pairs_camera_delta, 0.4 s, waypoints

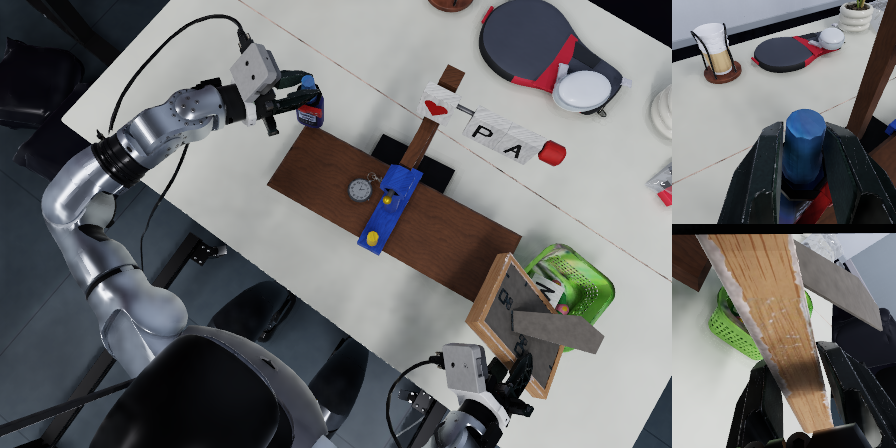R 250 187 650, 66 -52 55, 56 -16 -82, 27. L -39 -197 667, 88 -32 36, 40 90 -17, 21. Camera 833, 0 -22 -98

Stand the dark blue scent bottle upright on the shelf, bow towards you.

R: position x=+0 y=-8 z=-10 rotation rx=+1.9 ry=+2.3 rz=-1.4 grip=-26 | L: position x=+1 y=-1 z=-8 rotation rx=+0.9 ry=+1.2 rz=-0.3 grip=-21
